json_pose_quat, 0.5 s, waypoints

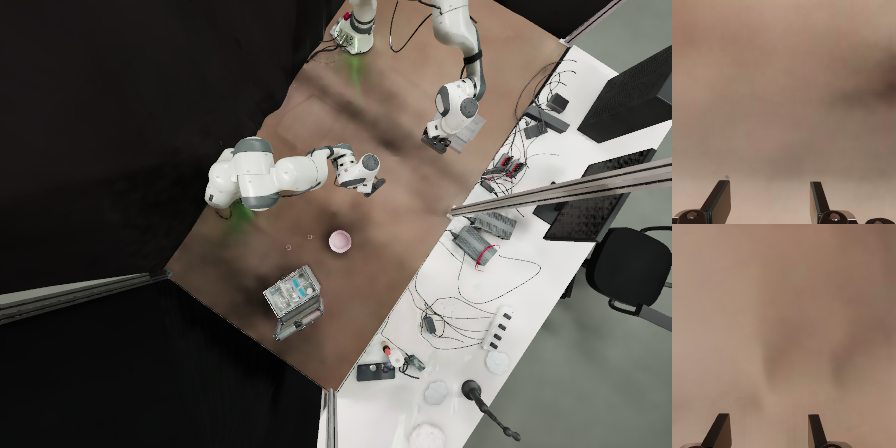R 458 -157 62, 0 -1 -100, -27 -96 0, 51. L 642 200 120, -1 0 -100, -100 2 1, 54. Camera 500 -452 1294, -2 3 -100, 82 57 0
{"right": {"position": [0.458, -0.157, 0.062], "rotation": [0.002, 0.991, -0.137, 0.002], "gripper": 0.051}, "left": {"position": [0.642, 0.200, 0.120], "rotation": [0.004, 0.698, -0.716, -0.003], "gripper": 0.054}}

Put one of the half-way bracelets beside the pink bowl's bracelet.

{"right": {"position": [0.429, -0.346, 0.064], "rotation": [0.000, 1.000, 0.005, 0.003], "gripper": 0.050}, "left": {"position": [0.541, 0.047, 0.084], "rotation": [0.001, 0.700, -0.714, -0.003], "gripper": 0.053}}
